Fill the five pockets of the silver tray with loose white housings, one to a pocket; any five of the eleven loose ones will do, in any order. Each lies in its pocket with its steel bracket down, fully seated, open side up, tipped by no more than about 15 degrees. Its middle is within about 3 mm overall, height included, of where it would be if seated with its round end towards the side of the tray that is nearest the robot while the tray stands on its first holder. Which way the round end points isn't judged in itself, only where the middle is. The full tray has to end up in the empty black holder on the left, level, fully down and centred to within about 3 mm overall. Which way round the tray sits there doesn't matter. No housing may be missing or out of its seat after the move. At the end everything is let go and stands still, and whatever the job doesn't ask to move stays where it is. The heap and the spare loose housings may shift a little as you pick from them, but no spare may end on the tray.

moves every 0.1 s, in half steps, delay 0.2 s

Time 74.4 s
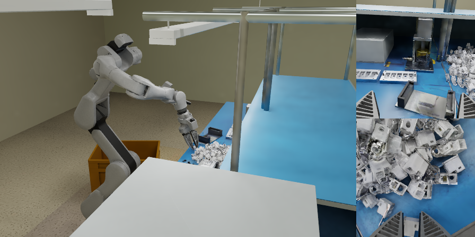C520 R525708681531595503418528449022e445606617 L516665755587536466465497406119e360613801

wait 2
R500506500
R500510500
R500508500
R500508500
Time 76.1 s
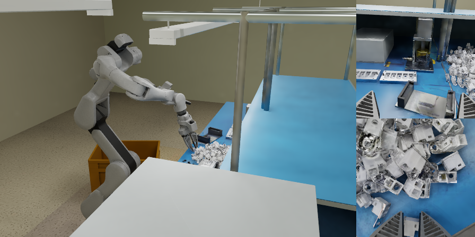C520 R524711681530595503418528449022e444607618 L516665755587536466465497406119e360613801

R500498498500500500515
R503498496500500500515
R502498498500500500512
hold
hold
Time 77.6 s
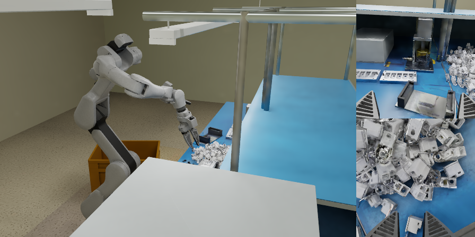C520 R525705680534594504423530444035e442603614 L516665755587536466465497406119e360613801

R492492501497470481500
R492492499497468479500
R490492500495468479500
R488492500495470479500e459478476
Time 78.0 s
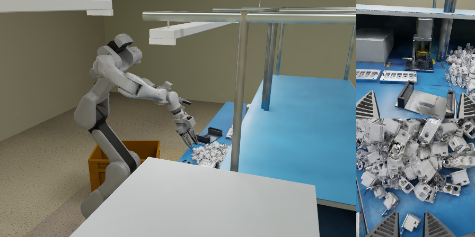C520 R523704679543590509438536430035e435601609 L516665755587536466465497406119e360613801

R488494500493470479500e461482478
R494490499491470476500
R490494502491470478500
R488496502491472478500
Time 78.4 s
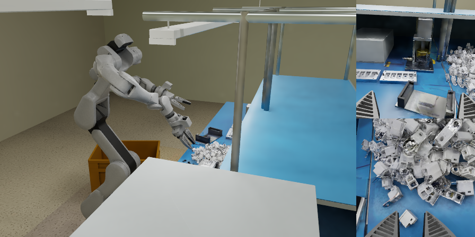C520 R521703679555582516465540415035e426598604 L516665755587536466465497406119e360613801

R490494502491472476500
R490496502491474476500
R490496500489474476500
R488498500487474476500
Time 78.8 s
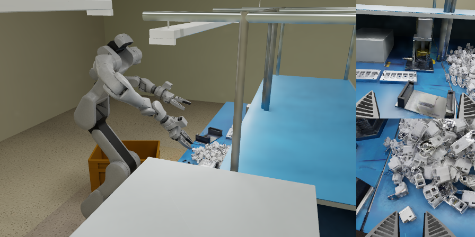C520 R519703679563575521486538408035e419597602 L516665755587536466465497406119e360613801

R490498497485476476500e458516496
R492498497486478474500e460520498
R480510499487480478500
R478512499487480478500
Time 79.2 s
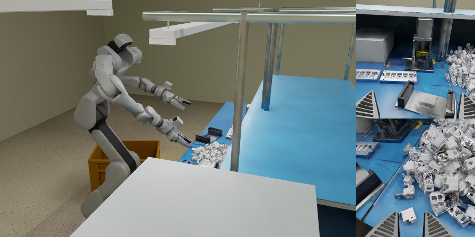C520 R518701679572564527510528405035e411599601 L516665755587536466465497406119e360613801

R482508501485480476500
R482510501486482474500
R482514501485482476500
R477518503485484478500
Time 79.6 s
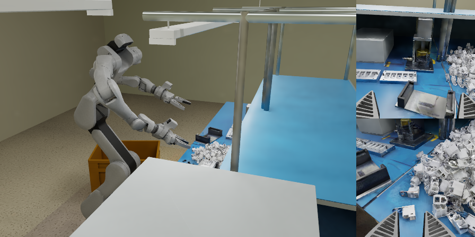C520 R515702679578554532529514405035e407602601 L516665755587536466465497406119e360613801

R491516507490490486500e493528507
R499518510e499522506
R500516510
R500514510
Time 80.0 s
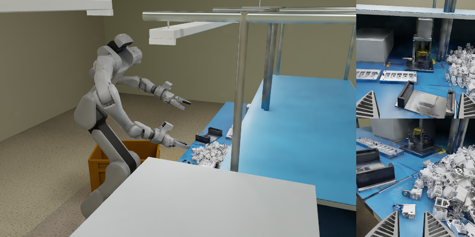C520 R514704679582546534538501407035e405606602 L516665755587536466465497406119e360613801

R505510509500498498500
R505510509
R505508509
R504504511
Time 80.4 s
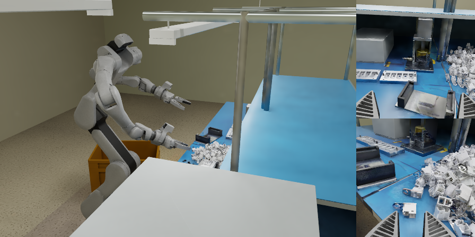C520 R515706680582546535539500408035e407608602 L516665755587536466465497406119e360613801

R503502507
hold
hold
hold
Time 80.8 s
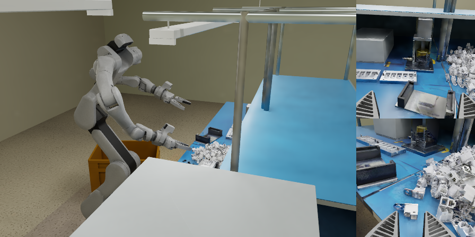C520 R516707681582546535539500408035e408609603 L516665755587536466465497406119e360613801

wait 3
R502502502
R505504505
R507506505
R509506505
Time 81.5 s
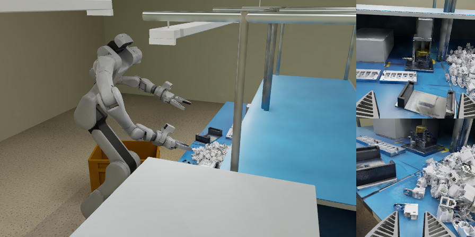C520 R516707681582545535539500408035e409610603 L516665755587536466465497406119e360613801

R505504505
R505504505
R508506503
R510506503
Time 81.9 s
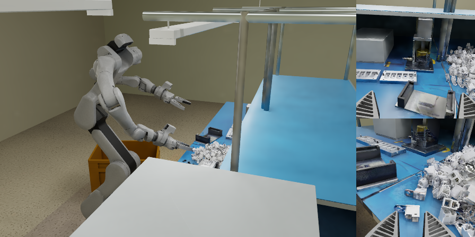C520 R518708682582545535539501408035e410611604 L516665755587536466465497406119e360613801

R510506503
R508504503
R506504503
R508504503
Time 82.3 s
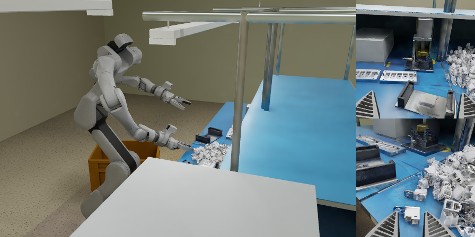C520 R520709683582545535539501408035e412612604 L516665755587536466465497406119e360613801

R510506503
R506504503
R506504503
R508504503
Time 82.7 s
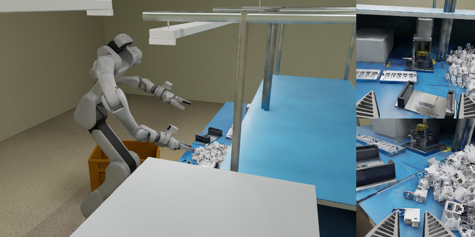C520 R521710684582545535539501408035e413613605 L516665755587536466465497406119e360613801

R507504505
R507506505
R508506503
R504504503
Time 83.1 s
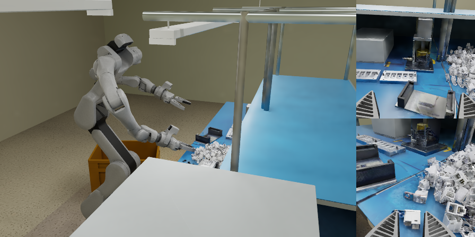C520 R522710684582545535539500408035e414613605 L516665755587536466465497406119e360613801

hold
hold
hold
R500500500500500500481
R500500500500500500481
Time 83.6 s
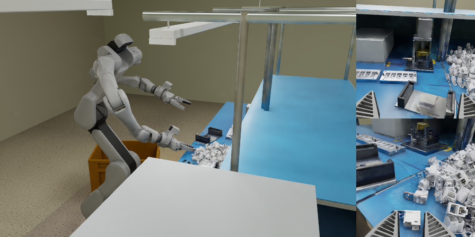C520 R523711684582545535539500408035e415614606 L516665755587536466465497406119e360613801

R500500500500500500491
R500500500500500500494
R500500500500500500494
R500500500500500500494
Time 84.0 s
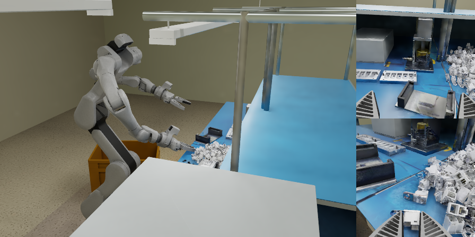C520 R523711684582545535539500408023e415614606 L516665755587536466465497406119e360613801

R507484497498500498504
R513470492499500496500
R514458488
R508456489497498495500
R498448484492498499500
R493442479488498502500
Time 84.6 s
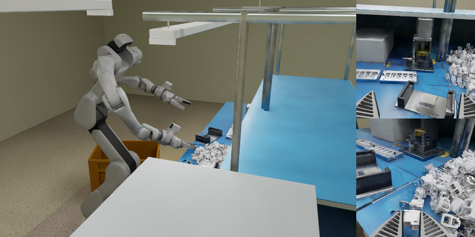C520 R525705683583544535539500408023e414609604 L516665755587536466465497406119e360613801

R504436462478498509500
R510438447470498514500e471428479
R519440440466494513500e482432485
R517454438465494515500
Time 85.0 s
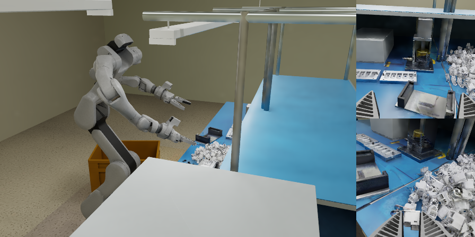C520 R524695677579554529541490409023e411598601 L516665755587536466465497406119e360613801

R519464438465494517500
R519468444467492519500
R518472446467490519500
R519478442467490519500
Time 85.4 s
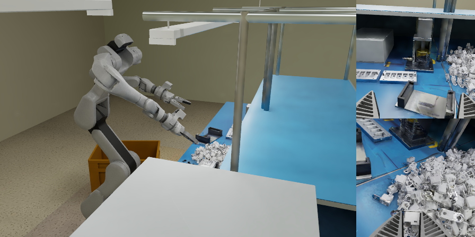C520 R525691666570569520546478414023e413587599 L516665755587536466465497406119e360613801

R517484440466490521500
R517486440466488523500e565452524
R519488438466488523500e567458528
R514496435468490523500
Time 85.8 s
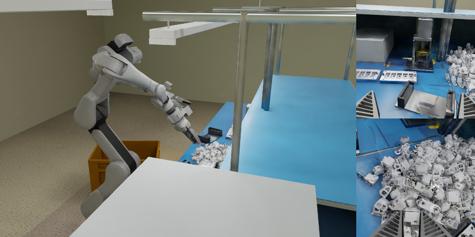C520 R528688656557582508556468423023e424576602 L516665755587536466465497406119e360613801

R516492438470488524500
R520490436470488524500
R526486433468488523500
R526486433468486523500
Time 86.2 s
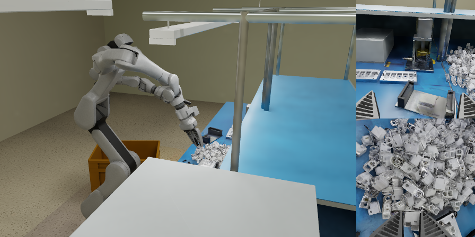C520 R530688644541591494567466435023e438568609 L516665755587536466465497406119e360613801

R527490431470486526500
R523496427472486526500
R525498427472486526500e557510563
R521504428473488528500e555524563
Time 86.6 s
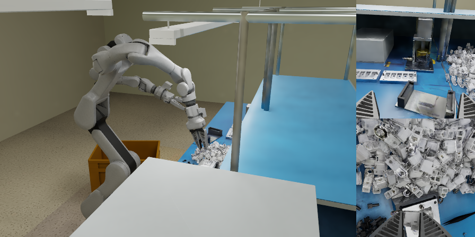C520 R534687630523595478581469450023e452564622 L516665755587536466465497406119e360613801

R511506453483494518500
R513510466491494509500
R509512457491494509500
R511512457491496509500
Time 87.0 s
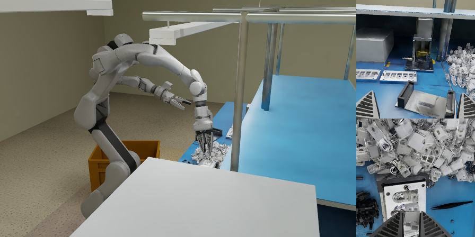C520 R537687620512594468587475457023e460566631 L516665755587536466465497406119e360613801

R509510467493496507500
R506506475495496505500
R500510484
R496512487
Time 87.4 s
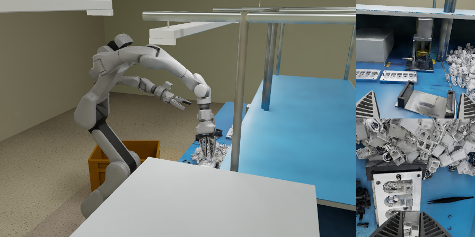C520 R538690614507593464589478461023e462570633 L516665755587536466465497406119e360613801

R494512487
R494512487
R494512487
R494510489
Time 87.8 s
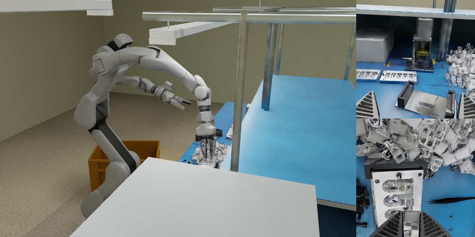C520 R538692613507593464590478461023e462571633 L516665755587536466465497406119e360613801

R494510489
R494510489
R495506491
R497502493
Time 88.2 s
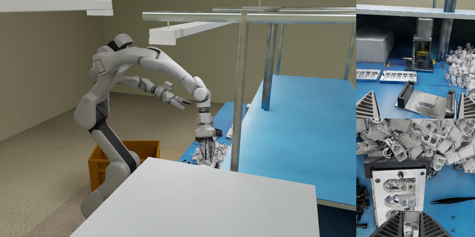C520 R537694612507593464590478461023e462572633 L516665755587536466465497406119e360613801

R497500493
R497500491
R499498494
R501498496
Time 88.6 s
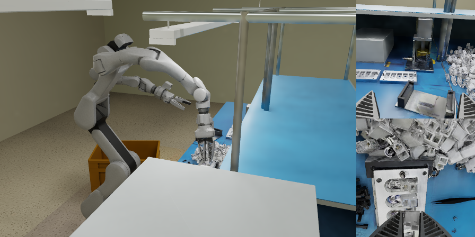C520 R536694612507593464590478461023e462572632 L516665755587536466465497406119e360613801

R501498496
R501498496
R501498496
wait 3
R498502498
R496504497
R494506497
R492508497
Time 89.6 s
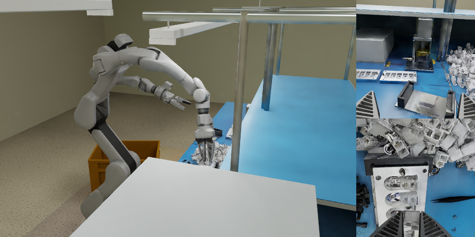C520 R536695611507593463590478462023e461572632 L516665755587536466465497406119e360613801

R492508499
R494510499
R494510501
R492512501
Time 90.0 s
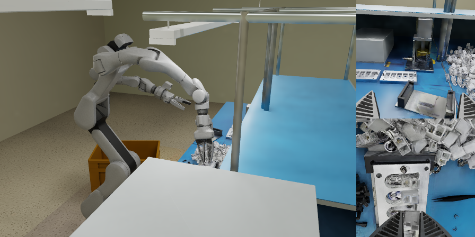C520 R535695610507593463590478462023e461572631 L516665755587536466465497406119e360613801

R492514501
R492514501
R493512503
R495508503
